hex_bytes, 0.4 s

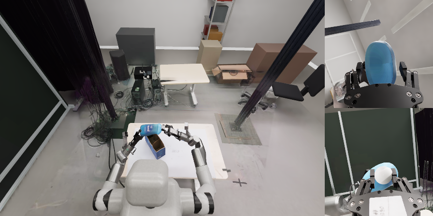R 16 822 564, -89 -42 18, 15 10 98, 31. L -149 881 569, 62 -56 55, -42 -83 -37, 69. Camera 1249, 0 73 68, 100 -1 0

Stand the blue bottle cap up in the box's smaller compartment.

800800800800800800FFF84B8076B0800800800000
